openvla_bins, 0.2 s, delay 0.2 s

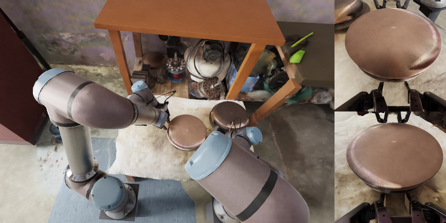R 217 179 1003, -49 26 83, 47 -72 50, 44. L 0 85 1065, 47 69 55, -48 72 -50, 43. Camera 951, 2 -57 -82

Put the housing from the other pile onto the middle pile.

128 123 121 120 140 120 128 128 124 121 135 115 136 128
